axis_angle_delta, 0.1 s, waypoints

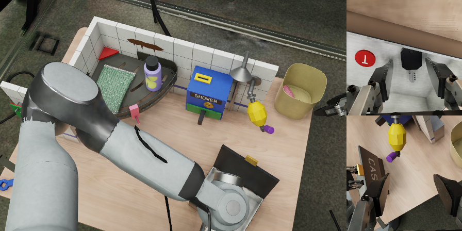R 537 -123 264, -3 56 -83, 81 -47 -35, 59. L 313 39 16, 25 1 -97, -6 100 -1, 41. Camera 83 78 994, 41 14 -90, 32 -95 0

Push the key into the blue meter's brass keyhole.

right position: 0.0 0.0 0.0; rotation: 0.13 -0.97 0.21 0.4; gripper: 6.0
left rotation: 0.77 0.23 0.60 0.3
